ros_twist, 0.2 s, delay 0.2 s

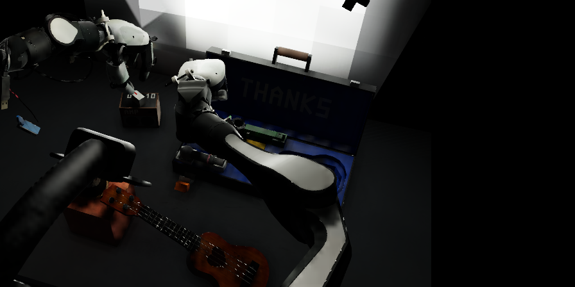R 588 80 97, 12 56 -82, 98 4 17, 16, tips -48 -92 64, -48 -49 69, -30 -74 2, -42 -74 -12, -52 -71 -29. L 594 220 128, -15 -34 -93, 97 -22 -7, 30, tips 10 -98 78, 11 -41 79, 18 -73 14, 36 -72 5, 55 -70 -2. Camera -148 -204 938, 60 20 -77, 31 -95 0

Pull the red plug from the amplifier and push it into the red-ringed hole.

right_twist: {linear: {x: 0.011, y: -0.017, z: -0.011}, angular: {x: 0.24, y: 0.32, z: -0.29}}
right_gripper: {position: 0.000}
right_thumb: {thumb_x: 0.000, thumb_y: 0.000, thumb_z: 0.000}
right_index: {index_x: 0.000, index_y: 0.000, index_z: 0.000}
right_middle: {middle_x: 0.000, middle_y: 0.000, middle_z: 0.000}
right_ring: {ring_x: 0.000, ring_y: 0.000, ring_z: 0.000}
right_little: {little_x: 0.000, little_y: 0.000, little_z: 0.000}
left_twist: {linear: {x: 0.000, y: 0.000, z: 0.000}, angular: {x: 0.00, y: 0.00, z: 0.00}}
left_gripper: {position: 0.036}
left_thumb: {thumb_x: 0.000, thumb_y: 0.000, thumb_z: 0.000}
left_index: {index_x: 0.000, index_y: 0.000, index_z: 0.000}
left_middle: {middle_x: 0.000, middle_y: 0.000, middle_z: 0.000}
left_ring: {ring_x: 0.000, ring_y: 0.000, ring_z: 0.000}
left_little: {little_x: 0.000, little_y: 0.000, little_z: 0.000}
